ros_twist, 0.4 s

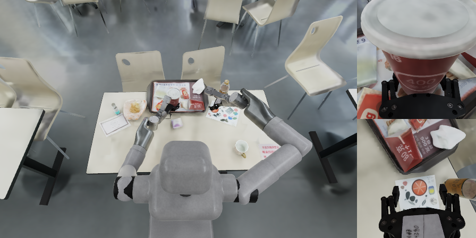R 548 -183 178, 48 35 -81, 84 -43 32, 69. L 632 69 27, 83 -45 -33, -48 -88 0, 67. Camera -111 24 1198, 46 1 -89, 2 -100 1

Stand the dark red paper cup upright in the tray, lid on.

right_twist: {linear: {x: 0.000, y: 0.000, z: 0.000}, angular: {x: 0.00, y: 0.00, z: 0.00}}
right_gripper: {position: 0.069}
left_twist: {linear: {x: 0.004, y: -0.005, z: -0.014}, angular: {x: 0.00, y: 0.00, z: 0.00}}
left_gripper: {position: 0.064}
